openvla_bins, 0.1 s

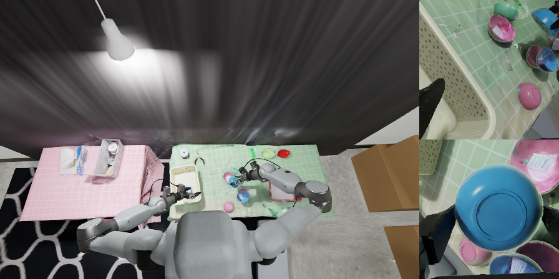R 176 302 1427, -56 40 72, 68 -27 68, 79. L -91 344 1365, 72 -10 68, 69 11 -72, 100. Camera 1560, -1 -41 -91

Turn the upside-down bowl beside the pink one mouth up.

119 128 120 118 117 144 152 133 125 123 133 141 129 255
